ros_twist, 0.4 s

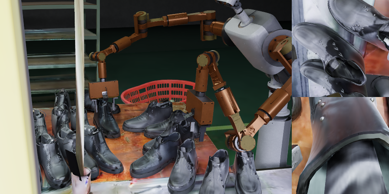R 688 -233 106, -1 18 -98, 100 5 0, 84. L 440 461 243, 5 0 -100, 0 -100 0, 84. Camera 955 1687 847, -24 -91 -33, -97 25 0

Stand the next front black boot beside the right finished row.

right_twist: {linear: {x: 0.000, y: 0.006, z: 0.061}, angular: {x: 0.00, y: 0.00, z: 0.00}}
right_gripper: {position: 0.084}
left_twist: {linear: {x: 0.000, y: 0.000, z: 0.000}, angular: {x: 0.00, y: 0.00, z: 0.00}}
left_gripper: {position: 0.084}
